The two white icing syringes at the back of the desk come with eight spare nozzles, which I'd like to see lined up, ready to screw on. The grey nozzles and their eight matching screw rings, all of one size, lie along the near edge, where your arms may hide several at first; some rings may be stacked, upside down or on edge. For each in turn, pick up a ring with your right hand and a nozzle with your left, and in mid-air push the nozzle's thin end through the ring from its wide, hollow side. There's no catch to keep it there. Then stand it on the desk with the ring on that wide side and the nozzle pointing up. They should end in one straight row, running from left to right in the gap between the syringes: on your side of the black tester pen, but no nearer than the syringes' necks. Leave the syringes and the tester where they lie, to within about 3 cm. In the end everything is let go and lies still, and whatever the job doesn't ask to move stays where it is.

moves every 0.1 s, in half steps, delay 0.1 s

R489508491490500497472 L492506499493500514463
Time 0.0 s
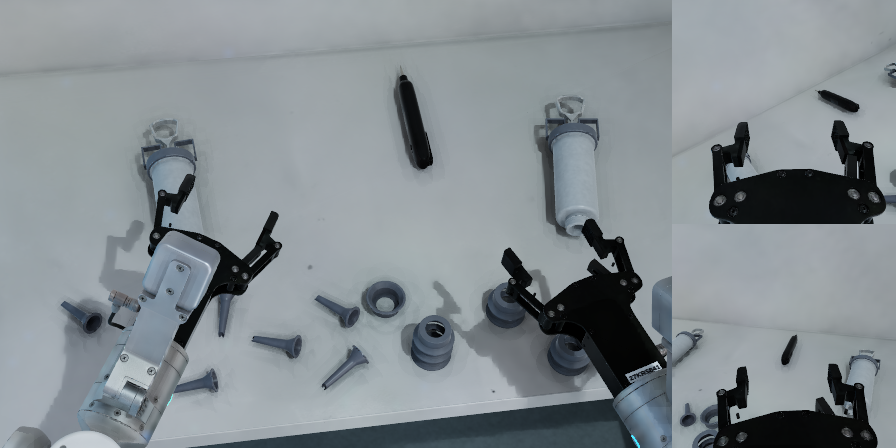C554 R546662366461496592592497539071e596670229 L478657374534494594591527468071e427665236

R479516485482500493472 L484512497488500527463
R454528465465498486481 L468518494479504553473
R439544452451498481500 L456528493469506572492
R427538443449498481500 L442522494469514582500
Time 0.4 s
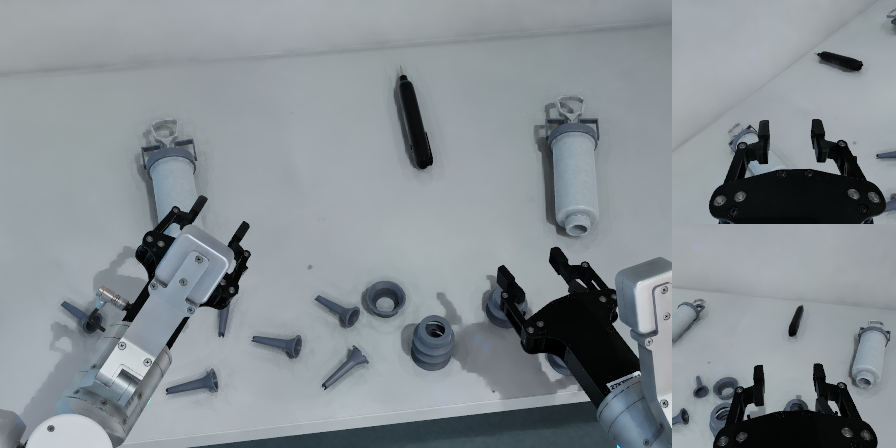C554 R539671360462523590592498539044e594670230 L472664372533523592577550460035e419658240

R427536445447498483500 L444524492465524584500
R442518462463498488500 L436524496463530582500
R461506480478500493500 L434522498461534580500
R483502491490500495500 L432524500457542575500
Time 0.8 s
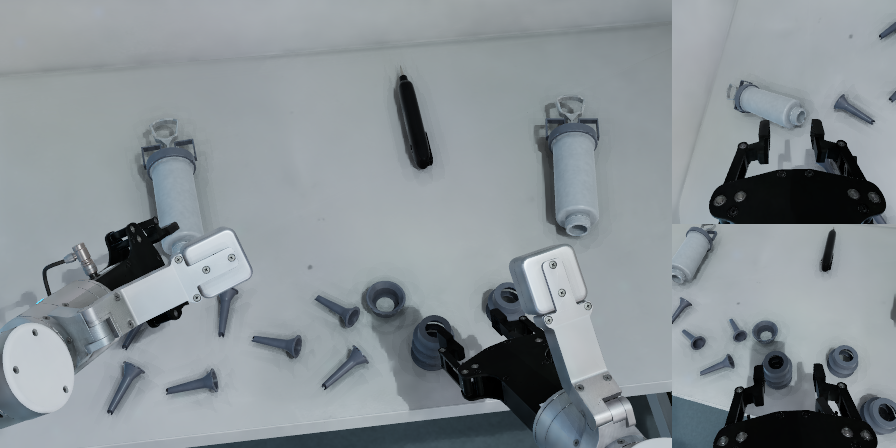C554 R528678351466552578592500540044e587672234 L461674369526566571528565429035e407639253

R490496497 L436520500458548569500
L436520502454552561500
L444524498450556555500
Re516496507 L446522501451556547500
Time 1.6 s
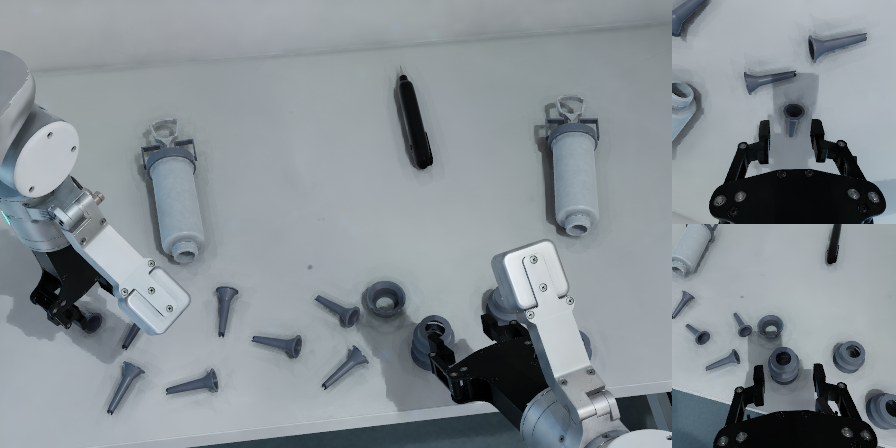C554 R527677351466553578592500540044e586672236 L441686365498600504439502420035e424610284

L494496506498502506500
hold
hold
hold
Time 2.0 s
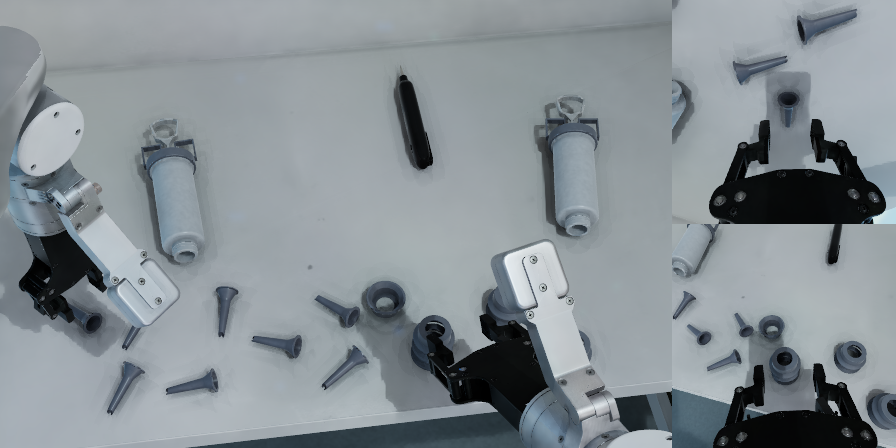C554 R527677351466553578592500540044e587672236 L440685366496600503439500421035e429607287

hold
hold
R498508508 L500510500
R493514516 L502520498
R486532527 L502540496
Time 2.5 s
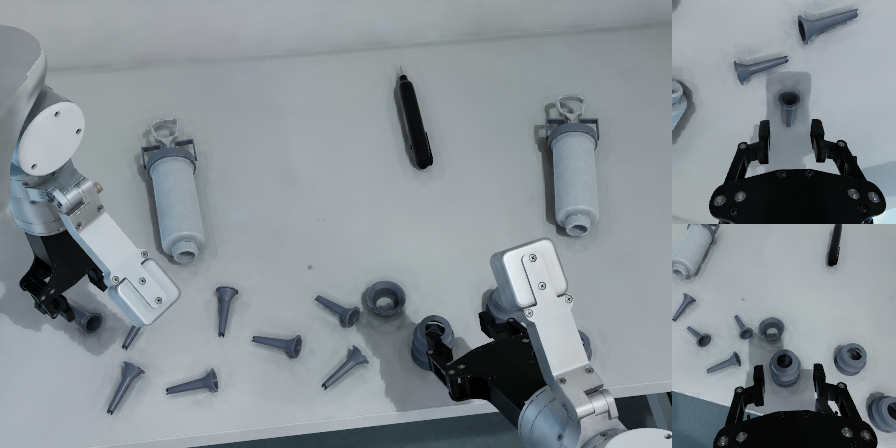C554 R527677352466552578592500540044e586671237 L440686366496600503439500421035e430607287

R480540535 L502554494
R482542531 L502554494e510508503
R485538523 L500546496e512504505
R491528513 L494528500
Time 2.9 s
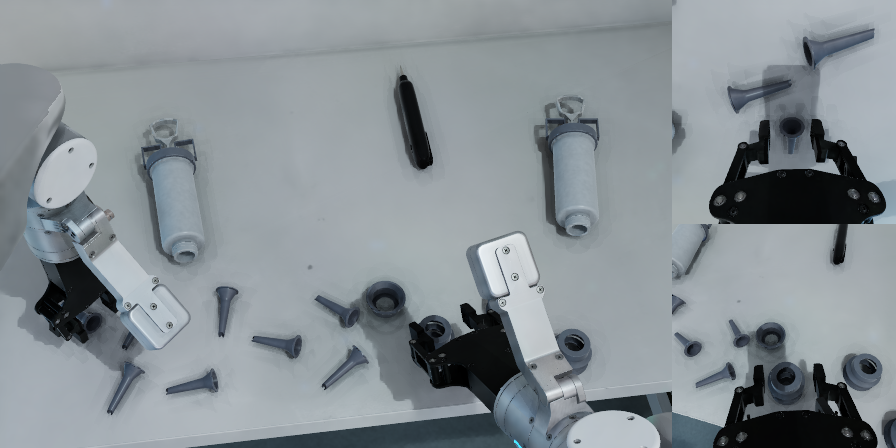C554 R523685358466552578592500540044e585671241 L441696365496600503439500421035e431610287

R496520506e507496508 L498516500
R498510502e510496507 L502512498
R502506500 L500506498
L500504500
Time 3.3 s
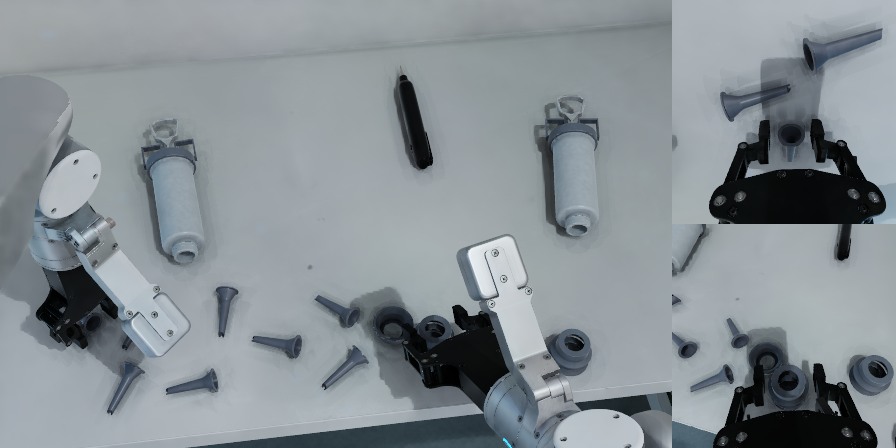C554 R522687359466553578592500540044e586671242 L441697365496600503439500421035e432611288

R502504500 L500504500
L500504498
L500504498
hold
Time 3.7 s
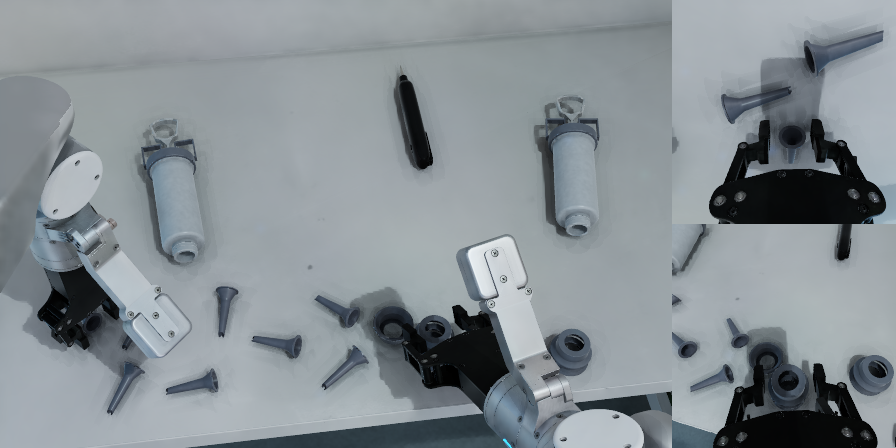C554 R523687359466553578592500540044e586671242 L441698365496600503439500421035e433611288

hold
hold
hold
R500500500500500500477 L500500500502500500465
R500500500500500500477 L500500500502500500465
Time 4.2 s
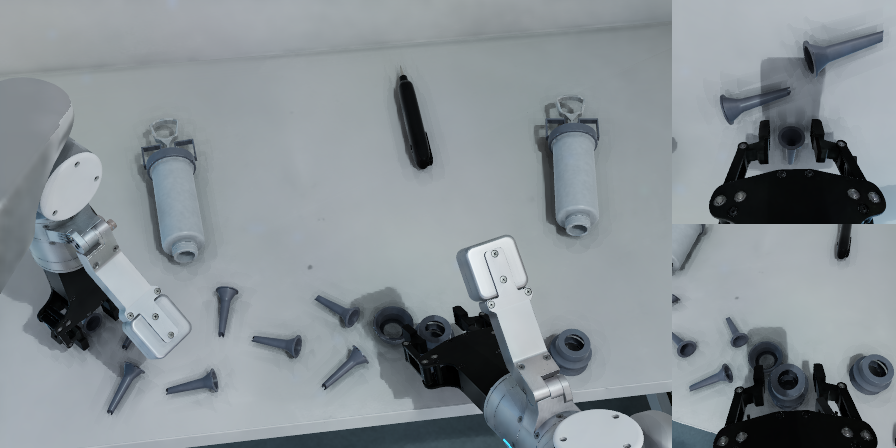C554 R523687359466553578592500540037e586671242 L441698365496600503439500421023e432611287

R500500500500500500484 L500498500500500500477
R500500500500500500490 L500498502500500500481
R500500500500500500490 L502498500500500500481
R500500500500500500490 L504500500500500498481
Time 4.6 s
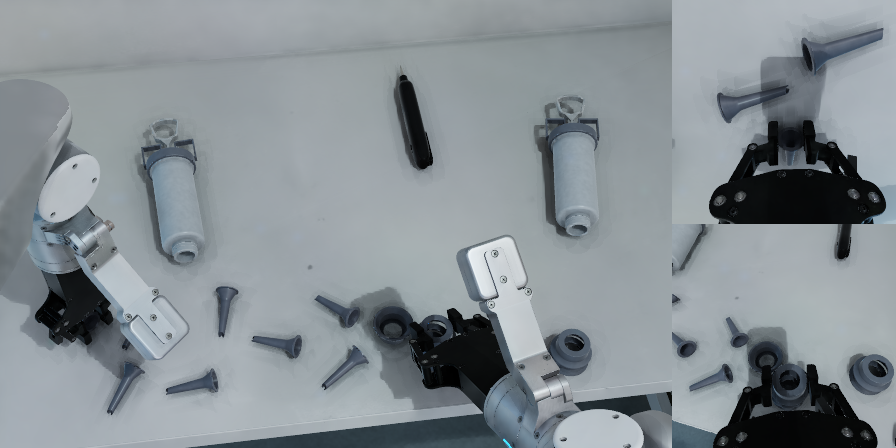C554 R523687359466553578592500540031e586671242 L441698365496600503439500421020e432611287

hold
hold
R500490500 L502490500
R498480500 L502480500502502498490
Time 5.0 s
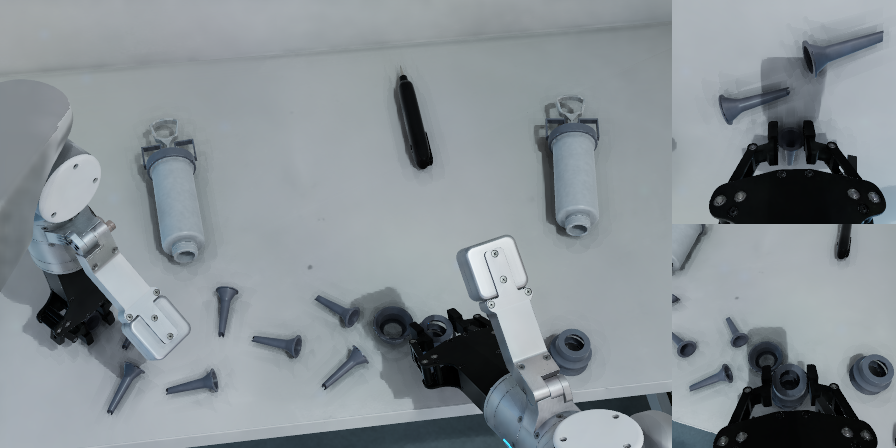C554 R523687359466553578592500540031e585671243 L441698365496600503439500421020e430610286

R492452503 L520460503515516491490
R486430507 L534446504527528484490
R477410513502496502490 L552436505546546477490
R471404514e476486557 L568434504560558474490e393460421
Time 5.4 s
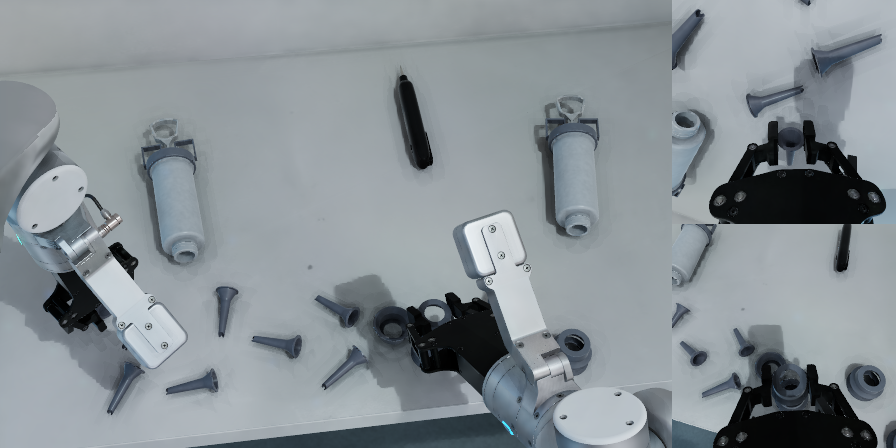C554 R521679359466554577591500541031e583670246 L447690366506598518428516433020e420606281

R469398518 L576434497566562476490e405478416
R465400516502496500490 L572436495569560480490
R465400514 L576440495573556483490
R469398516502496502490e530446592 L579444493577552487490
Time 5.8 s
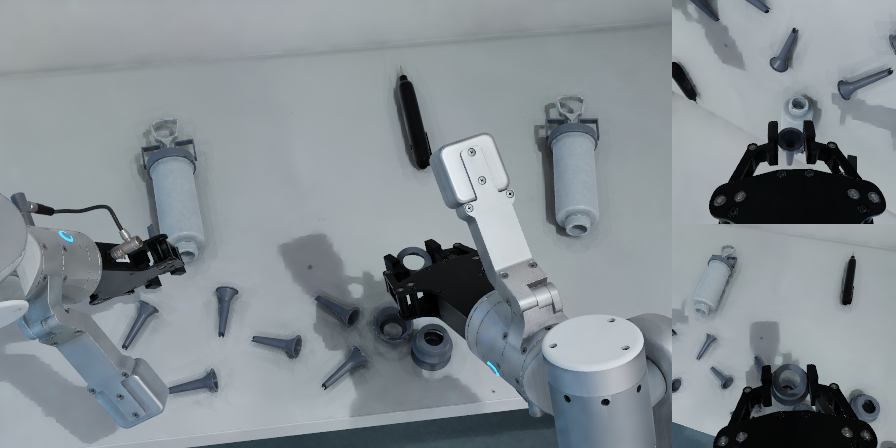C554 R515661362464554576590501543031e577666258 L463676368536576554414550487020e403602267

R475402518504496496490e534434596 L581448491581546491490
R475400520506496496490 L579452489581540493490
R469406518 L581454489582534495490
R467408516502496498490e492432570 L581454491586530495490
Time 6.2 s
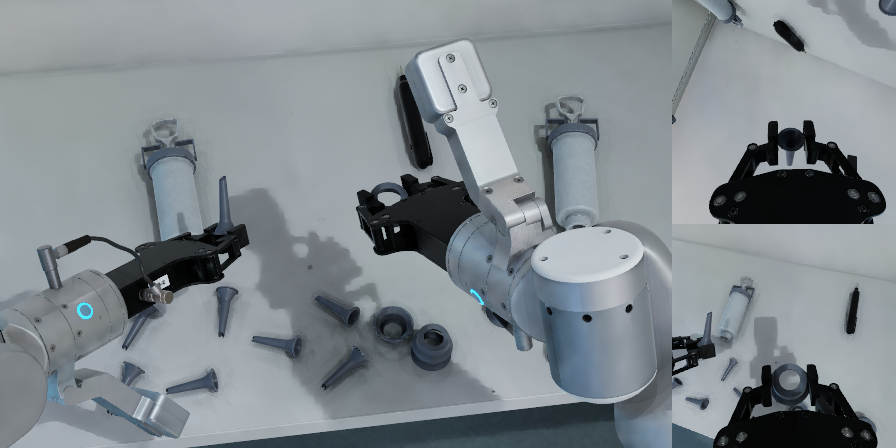C554 R508640365462553575589501545031e580653276 L481659369562526574424540550020e400609261

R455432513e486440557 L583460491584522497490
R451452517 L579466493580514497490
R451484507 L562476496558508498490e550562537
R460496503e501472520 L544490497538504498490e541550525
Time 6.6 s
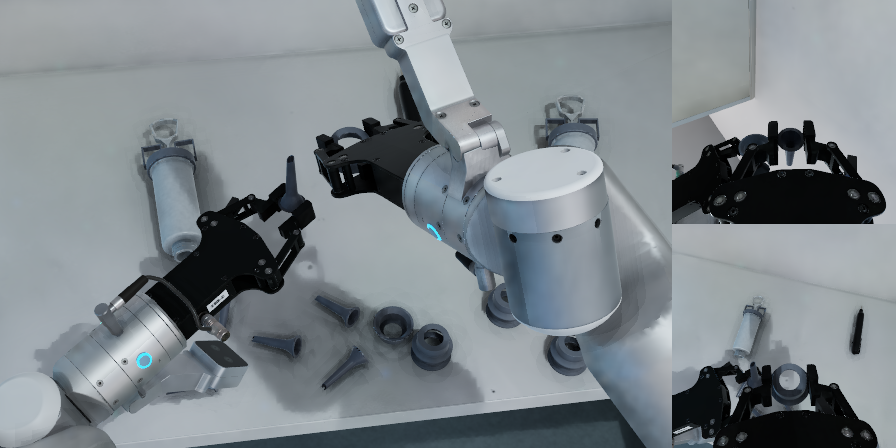C554 R500631368461553575589500546031e577645284 L494650368571486569431508572020e406618267

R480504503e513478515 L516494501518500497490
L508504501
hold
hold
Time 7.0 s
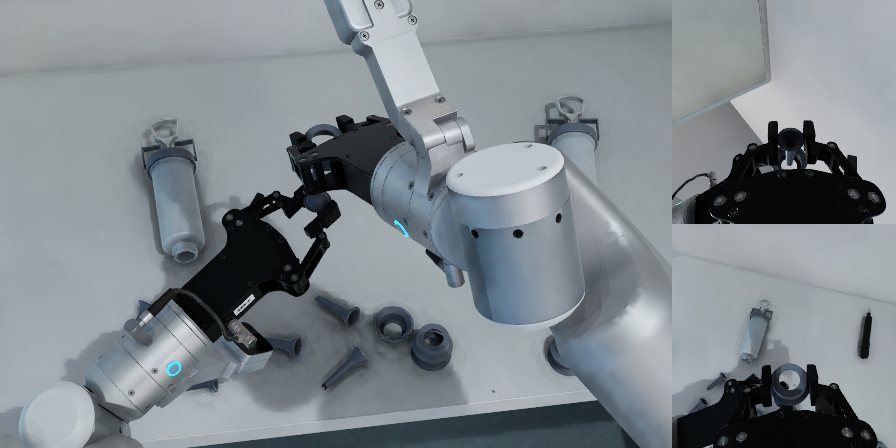C554 R497631368461553575589500546031e577641286 L498649368571477566432500573020e410623269

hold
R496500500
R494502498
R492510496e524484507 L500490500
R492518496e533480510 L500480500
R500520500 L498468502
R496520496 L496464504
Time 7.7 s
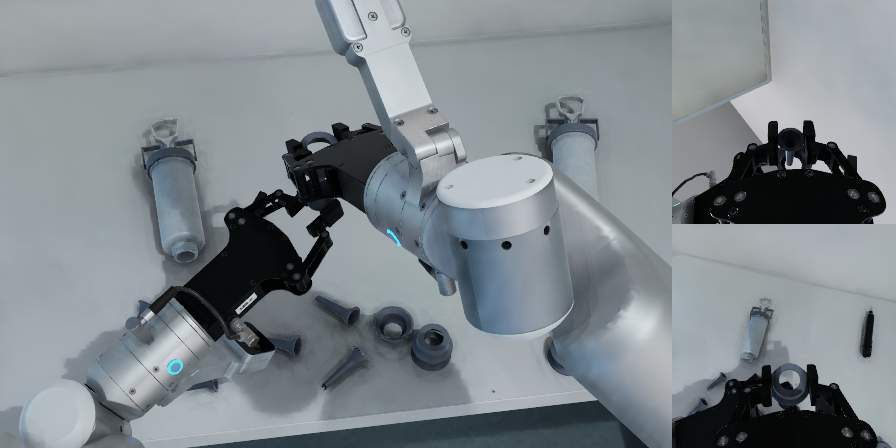C554 R495634368461553575589500546031e581639288 L499647367572477566432500574020e409622269

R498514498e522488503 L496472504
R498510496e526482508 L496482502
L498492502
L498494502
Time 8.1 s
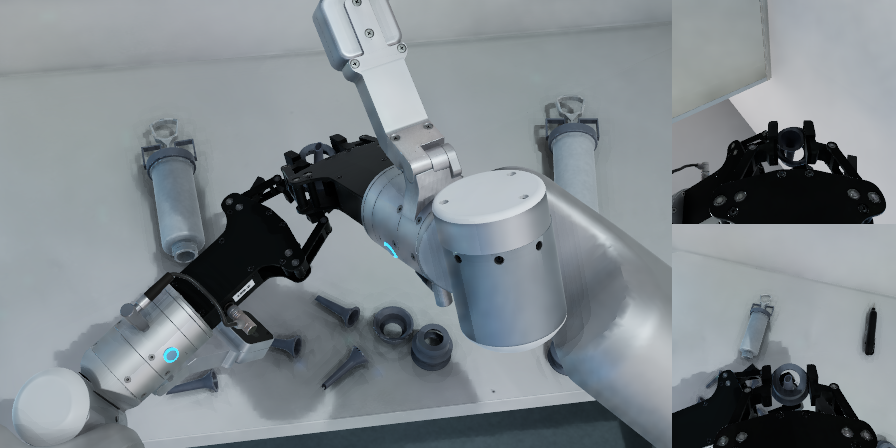C554 R495636368461553575589500546031e584637288 L498644367572477566432500573020e408620269

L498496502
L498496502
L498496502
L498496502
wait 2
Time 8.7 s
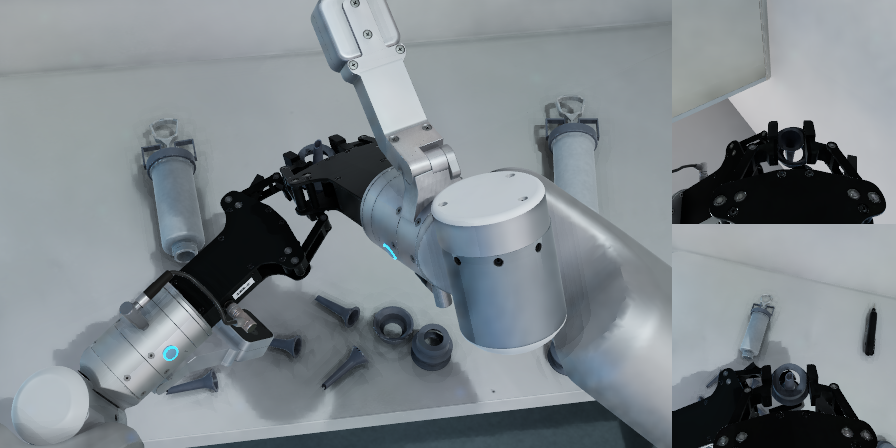C554 R495636367461553575589500546031e584637288 L498643368571477566432500573020e408620269

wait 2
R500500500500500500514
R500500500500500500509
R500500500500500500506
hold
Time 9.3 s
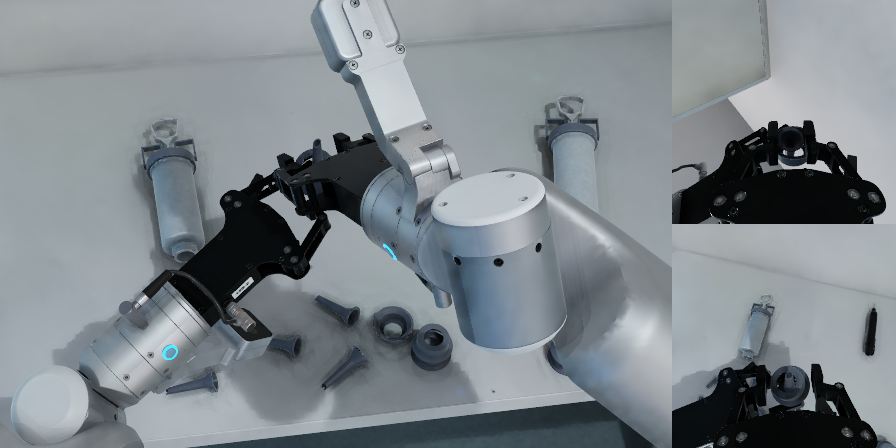C554 R495636367461553575589500546040e584637288 L498643368571477566432500573020e408620269

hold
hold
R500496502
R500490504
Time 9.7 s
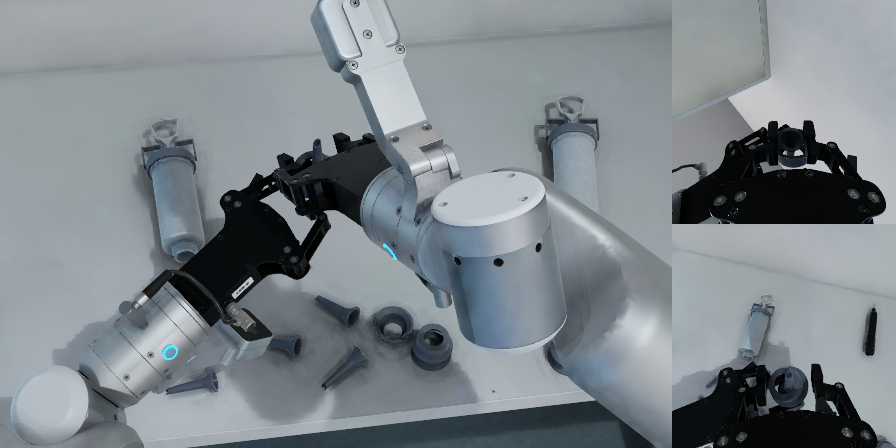C554 R495636367461553575589500546040e584637288 L498643368571477566432500573020e408620269

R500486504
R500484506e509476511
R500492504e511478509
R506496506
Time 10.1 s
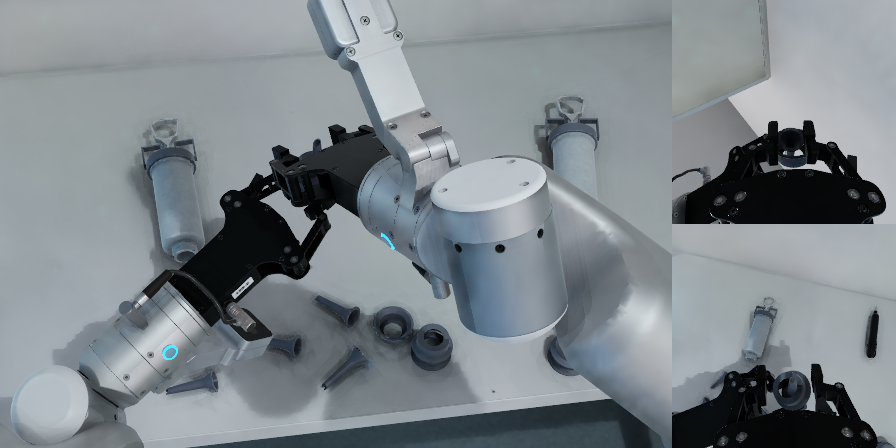C554 R494633368460553575588500547040e584635290 L498643368571477566432500573020e408620269

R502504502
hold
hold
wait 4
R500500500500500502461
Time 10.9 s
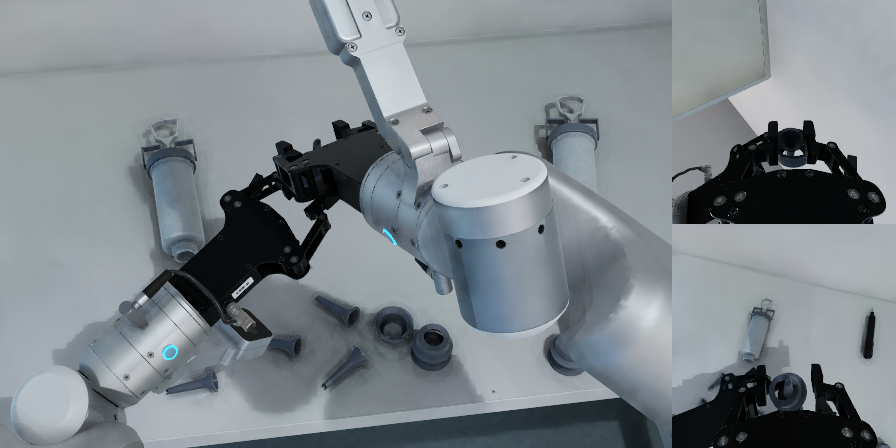C554 R495633368461553575589500546040e585633290 L498643368571477566432500573020e408620269

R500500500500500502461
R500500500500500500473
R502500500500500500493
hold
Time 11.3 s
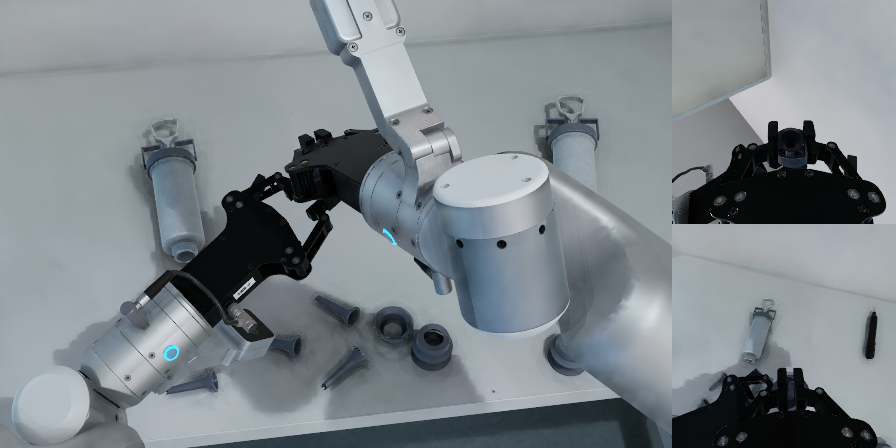C554 R495633368460553575588500547006e585633290 L499643367572477566432500573020e408620269

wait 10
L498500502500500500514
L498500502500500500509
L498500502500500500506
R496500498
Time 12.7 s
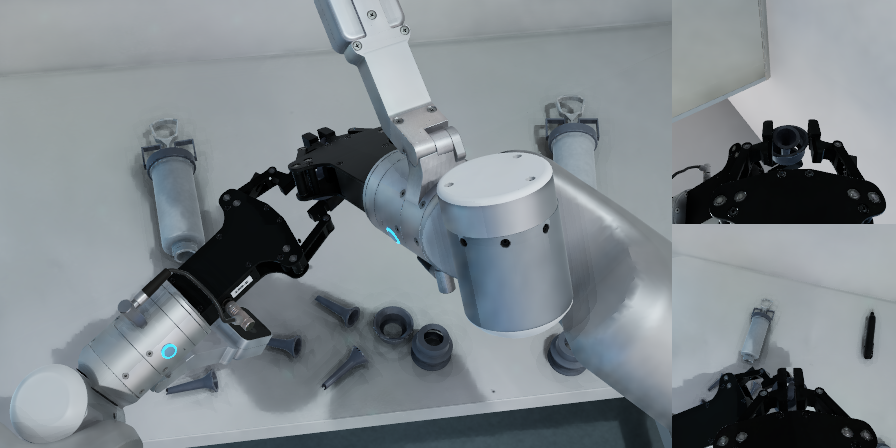C554 R495633368460553575589500546006e586633290 L498643368571477566432500573029e408620269

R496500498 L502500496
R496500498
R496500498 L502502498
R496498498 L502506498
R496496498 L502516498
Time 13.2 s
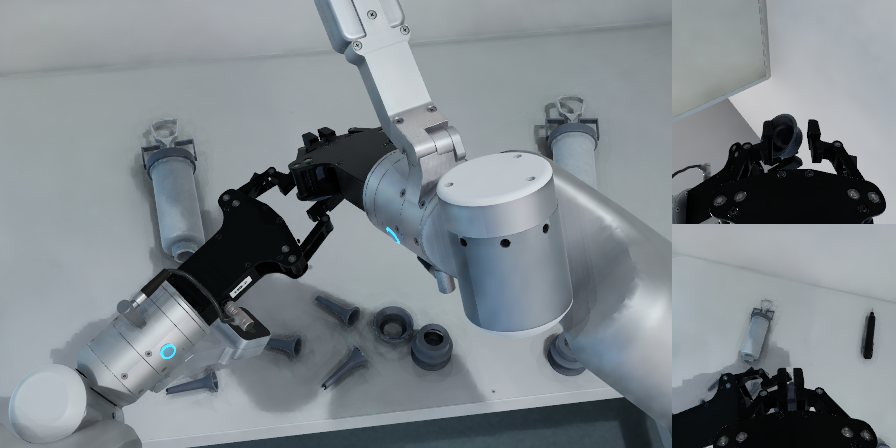C554 R495633368460553575589500546006e586633290 L498643368571477566432500573029e408620269

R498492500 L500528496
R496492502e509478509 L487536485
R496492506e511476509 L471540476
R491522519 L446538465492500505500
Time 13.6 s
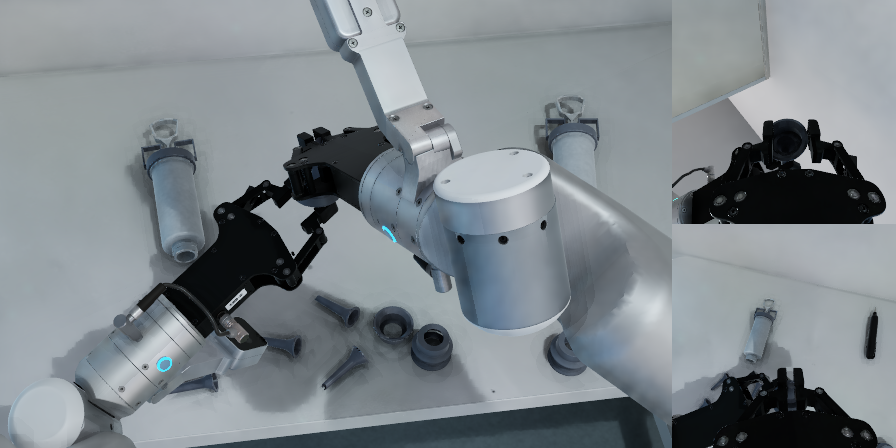C554 R494632368460553575588501547006e586632291 L496647367571476566432500573028e407621267

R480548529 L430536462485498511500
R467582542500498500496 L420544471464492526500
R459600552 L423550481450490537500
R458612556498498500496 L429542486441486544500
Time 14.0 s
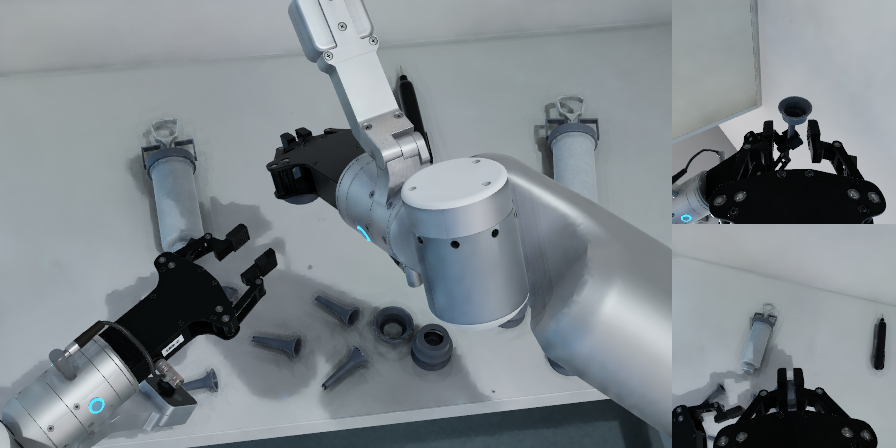C554 R490642375459551575588500547006e583631291 L482658360570500571429505570028e398616258

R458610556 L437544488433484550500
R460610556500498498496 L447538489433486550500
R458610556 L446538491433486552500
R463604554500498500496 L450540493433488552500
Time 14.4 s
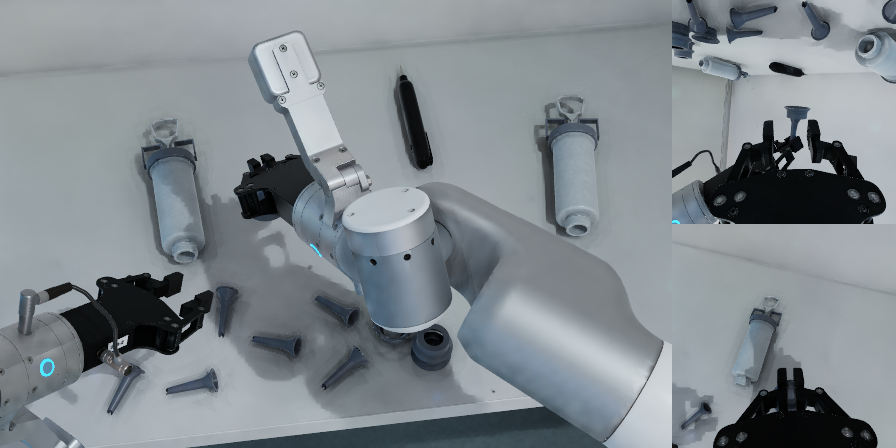C554 R481663387457551575587500549006e573633291 L467671357551559563418510557028e394603254

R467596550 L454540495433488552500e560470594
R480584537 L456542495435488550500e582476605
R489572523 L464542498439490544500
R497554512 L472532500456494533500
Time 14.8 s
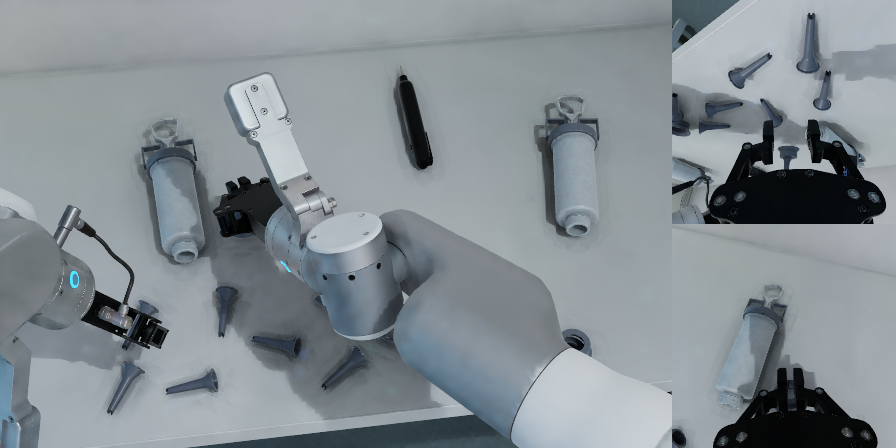C554 R474683396456551574586501550006e558632290 L454683353514597521410504543028e408596271

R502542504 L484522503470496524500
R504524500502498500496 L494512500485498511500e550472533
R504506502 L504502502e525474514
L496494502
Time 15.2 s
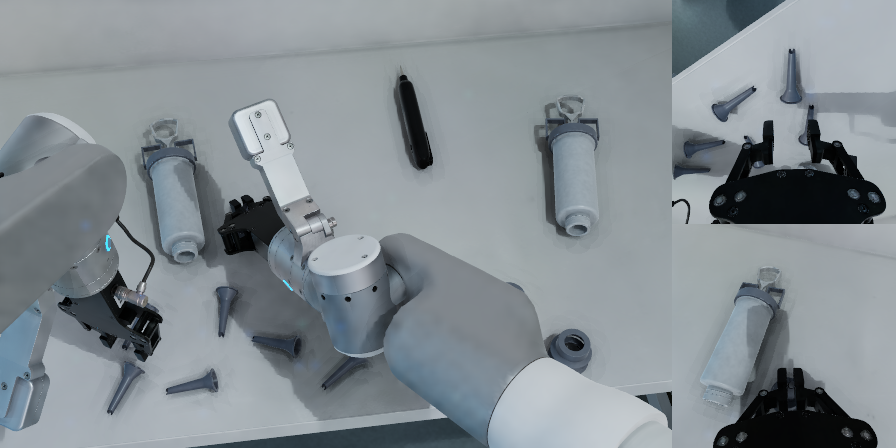C554 R474689396456551574586501551006e554631289 L452686354505600508408501540028e419594281

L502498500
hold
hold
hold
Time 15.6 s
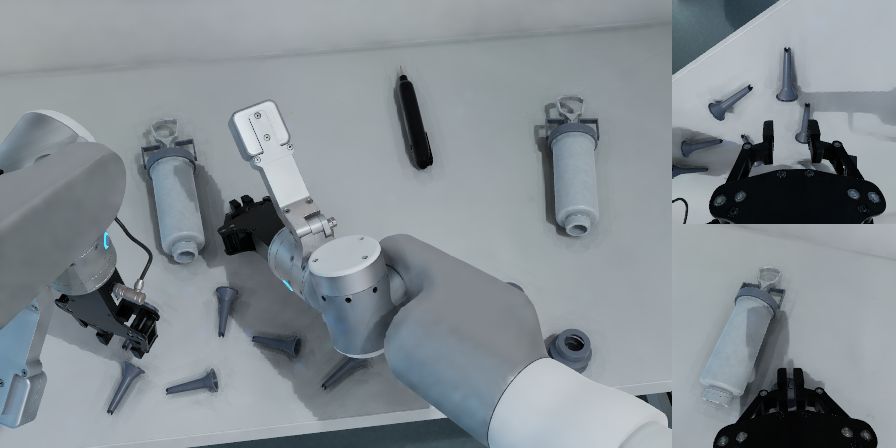C554 R474689396456551574586500551006e554631290 L452685354504600508409500540028e419592281

hold
hold
R500498500500500500539 L500500500500500500506
R500498500500500500539 L500500500500500500506
R509490489500500500531
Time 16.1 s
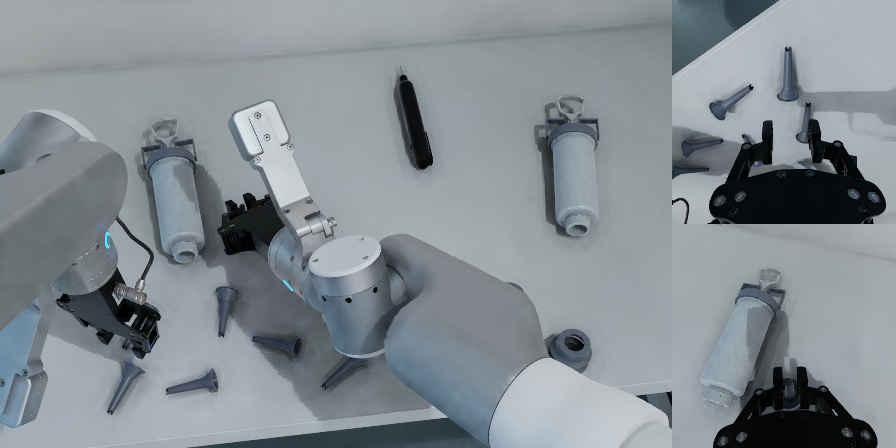C554 R474689396456550574586500551022e555631290 L452685354504600508409500541031e420592281

R517480477500502500511 Le518470505
R541478454 Le522464507
R556480435498502500500 L494496502
R581488423496504500500
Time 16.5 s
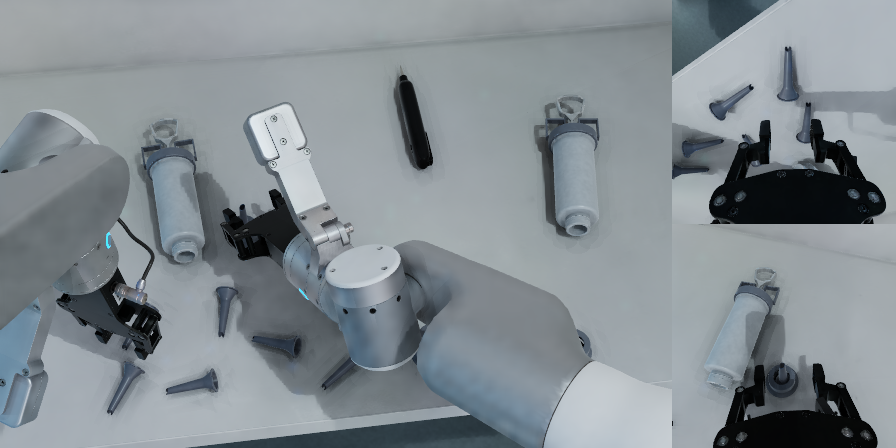C554 R481684390458550576587500549043e569633291 L452685354504600508409500541033e421589282

R586490413498504502500 L498504498
R596496412498504500500
R596498412496504500500 Le514480505
R596496414498504500500 Le514480505
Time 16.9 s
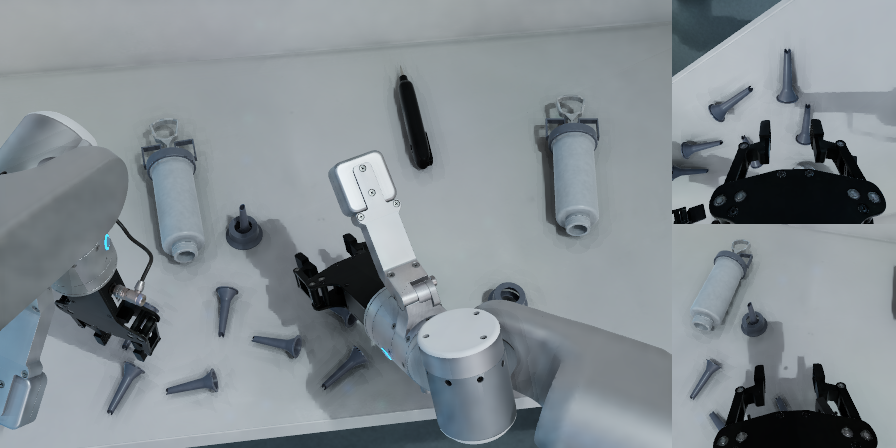C554 R500682374461551577589500545043e594637285 L452685354504600508409500540033e422588282

R598494414498506500500 L498496502
R593496416498506500500
R589494421498504500500e587498429
R566498442e562498444
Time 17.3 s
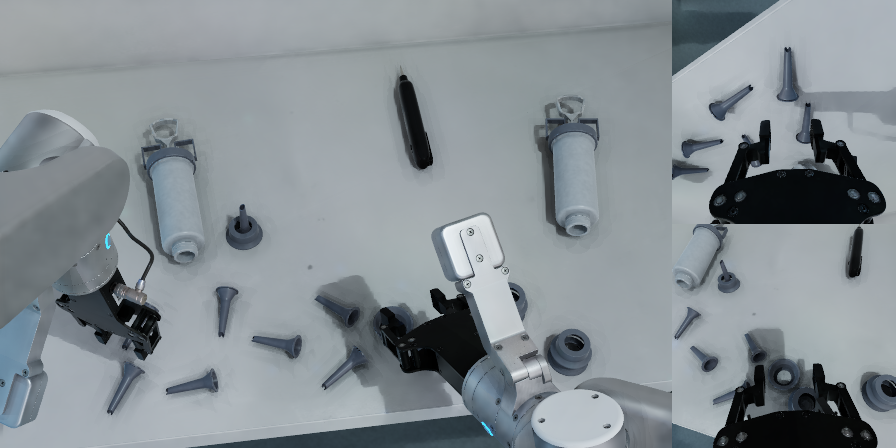C554 R519681358465552578591500542043e614637274 L452685354504600508409500541033e423586282

R545500461498504500500
R517498479
R504500492
hold
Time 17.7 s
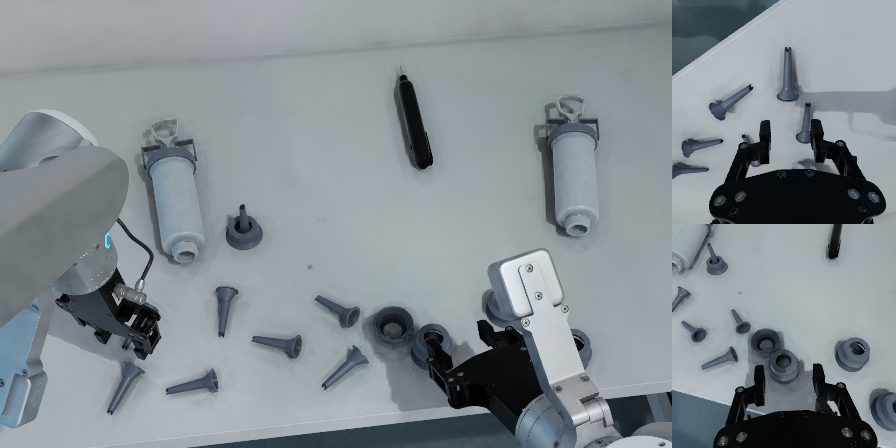C554 R527680351466553578592500540043e621636267 L452685354504600508409500541033e423586282

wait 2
R496508506 L500512500
R491516513 L500522500
R486530525 L498542496
R482542533 L498554496
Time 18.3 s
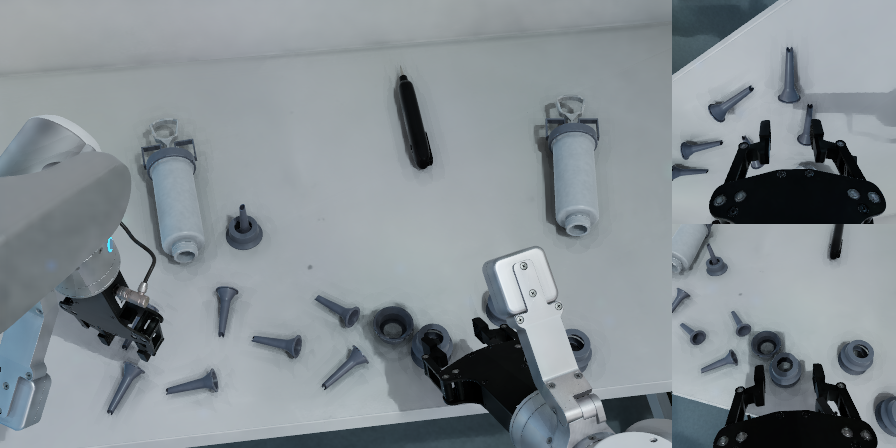C554 R526682353466553578592500540043e620637268 L453687354504600509409500541033e424587282

R484542529 L498554494
R487538523 L498546496
R493528514 L498532498
R498520504 L498522498
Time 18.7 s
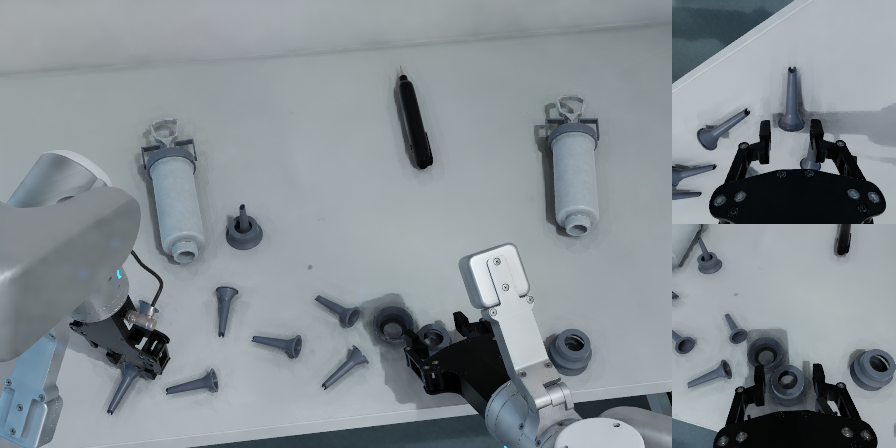C554 R523690359466553578592500540043e615640271 L453697354504600509409500541033e425592284

R500510500 L498510498
R500506500 L498506498
L498504498
L498504498
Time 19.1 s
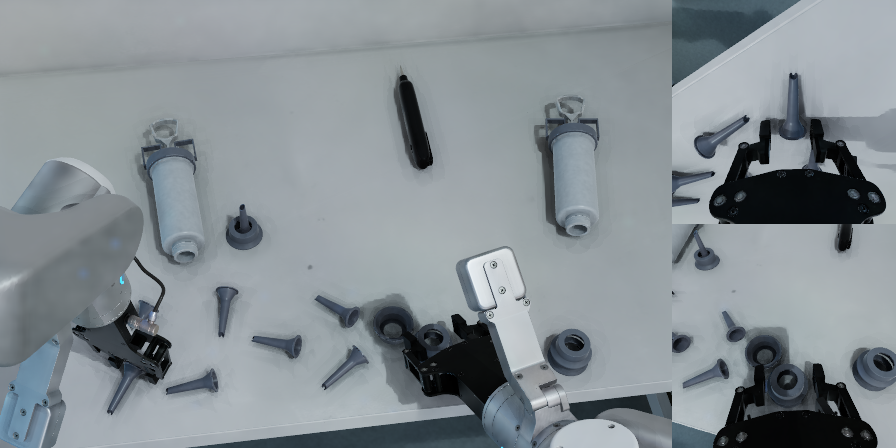C554 R523691359466553578592500540043e614641271 L453698354504600509409500541033e425593284

L496504498
L496504498
L498502500
L498502500
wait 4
R500500500500498500478 L500500500500500502466
R500500500500498500478 L500500500500502502466
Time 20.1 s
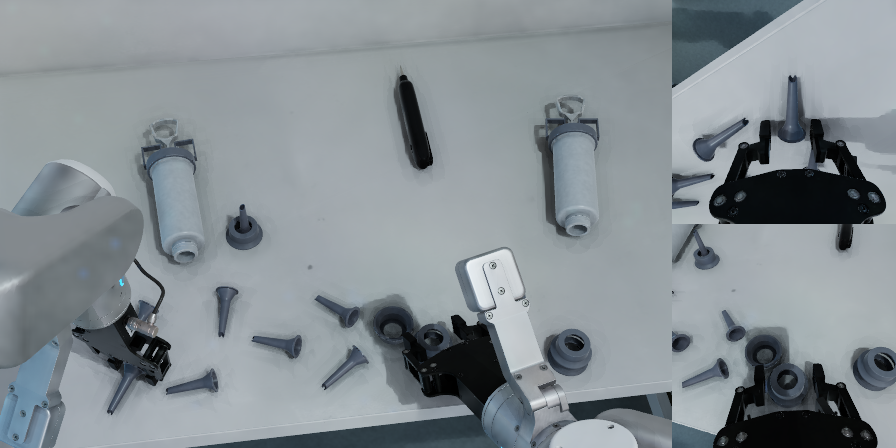C554 R523691359466553578592500540040e614641271 L452698354504600508409500541028e425593284

R502498500500500500484 L502500498498502500477
R502498502500500500490 L500500500498500500481
R502498502500500500490 L500500500500500500481
R500498500500500500490 L502500498500500500481
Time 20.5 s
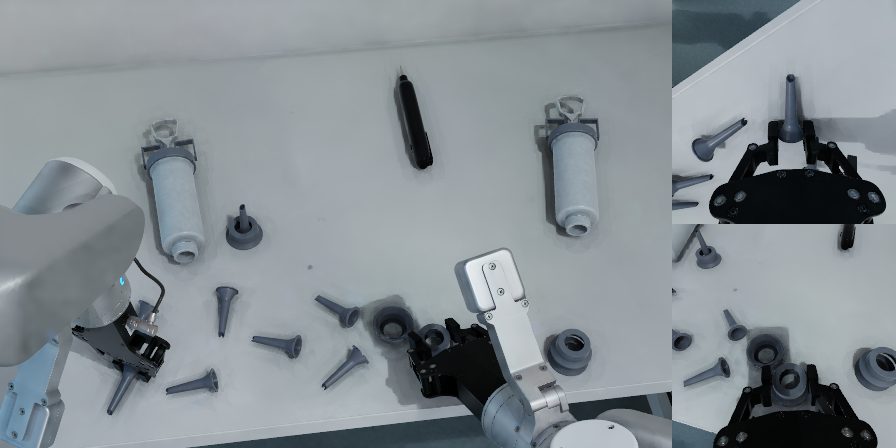C554 R523691359466553578591500540031e614641271 L452698354503600508409500541020e425593284

hold
hold
R500492500 L500492500
R500484500 L500484500
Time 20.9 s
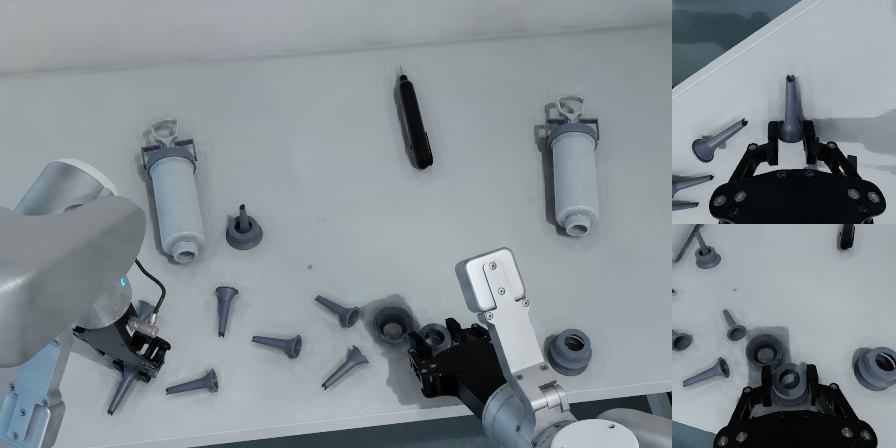C554 R523691359466553578591500540031e614640271 L452698353503600508409500541020e425593284

R496468502 L510472507506484492490
R490456503 L517462509513470487490
R484450507 L527462514520450473490
R477450509502496500490 L537466516522434463490
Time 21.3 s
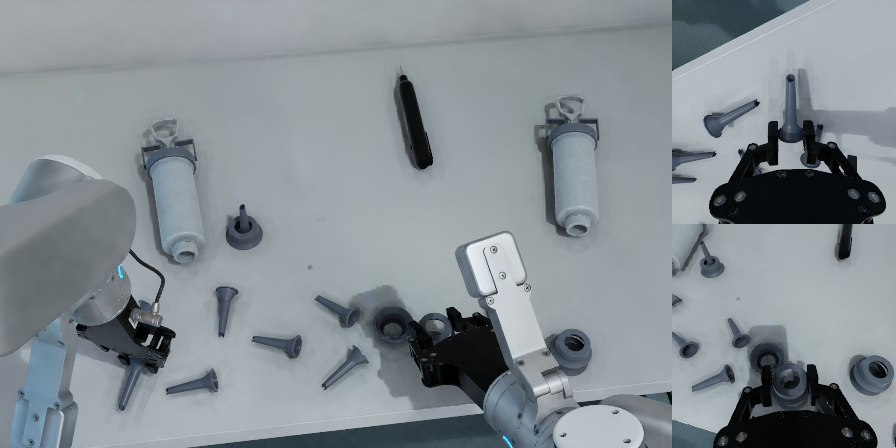C554 R522686359466553577592500540031e615639272 L456693354509599514404505526020e421591281

R471450508 L537474512519426455490
R473450510 L543474511517428449490e433536450
R473450510500496502490 L542480509512430443490e439548450
R473450510 L544486505506432436490
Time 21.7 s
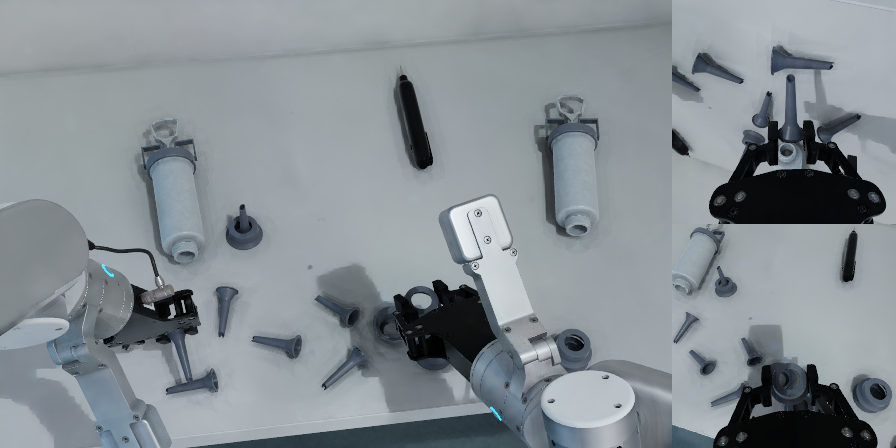C554 R517676361464554576591500542031e612637276 L466686359530586541413543474020e408596272

R473450510 L544486509500438432490
R471452508502496500490 L546488509499442428490
R473452508 L541488511495446426490
R475452510e479500515 L544492505491452423490
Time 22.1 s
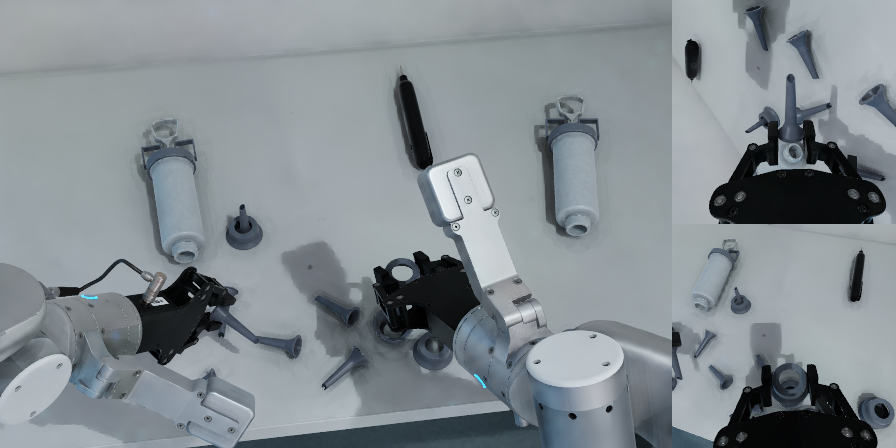C554 R513667363463553576590500544031e609635279 L476682362549565558464576446020e402606265

R475452512502498502490e477500515 L542490509485458421490
R475454510 L542492507483462419490
R477456511500498500490 L539490512481468417490e509574487
R473454510 L546494509477476414490e519578491
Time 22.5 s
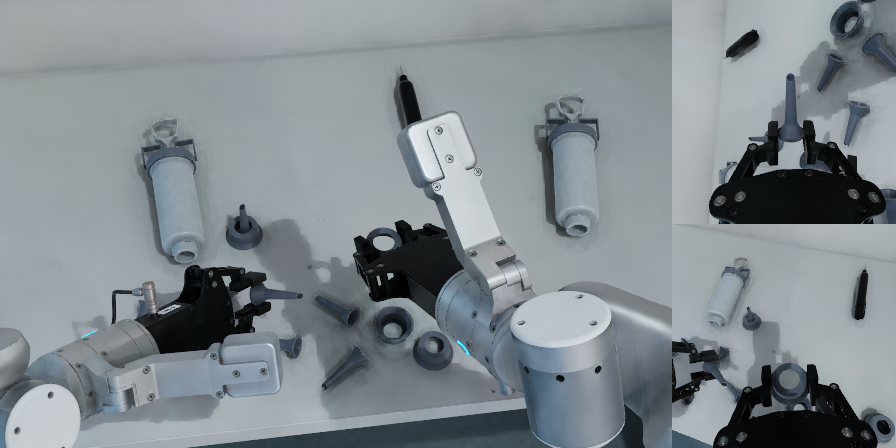C554 R508658365461553575589500545031e605634283 L485678364563537568527572436020e402617262

R471464512502498500490 L545492511475484412490
R465474510 L548492509473490412490
R461492508 L543494511473496418490
R458502505 L544496509473502422490
